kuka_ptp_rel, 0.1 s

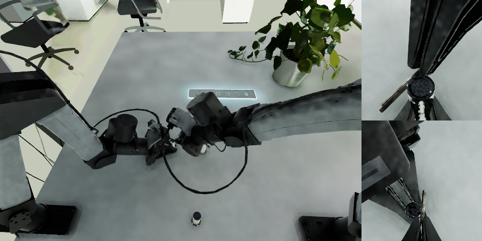R joints 59 109 62 1 -6 -8, 231 26 70, 26 65 -72, 93 -36 1, 5. L joints -47 116 30 58 25 13, 231 48 22, 24 -87 -43, -97 -26 0, 14. Camera -80 -10 565, 62 5 -78, 5 -100 -3

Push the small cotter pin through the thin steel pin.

R: PTP_REL {A1 -0.30, A2 -1.20, A3 -1.55, A4 0.22, A5 -0.03, A6 -0.18}
R: GRIP(0.0)
L: PTP_REL {A1 0.04, A2 -0.05, A3 0.02, A4 -0.08, A5 -0.01, A6 0.00}
L: GRIP(0.0)
